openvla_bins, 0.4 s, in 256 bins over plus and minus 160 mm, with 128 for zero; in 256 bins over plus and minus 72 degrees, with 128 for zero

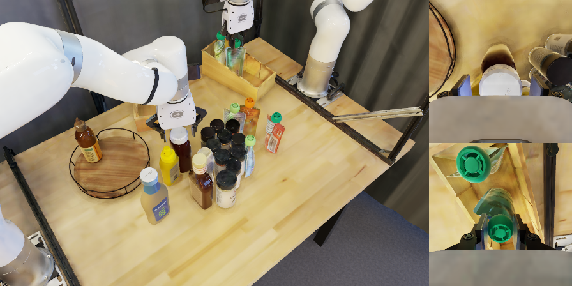R 78 -356 1226, 0 63 78, 87 -38 31, 30. L -101 -22 983, 0 62 78, 97 -19 16, 75. Camera 890, 0 -63 -78

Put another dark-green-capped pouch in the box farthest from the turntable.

128 128 128 128 128 128 200 128 128 128 128 128 128 102
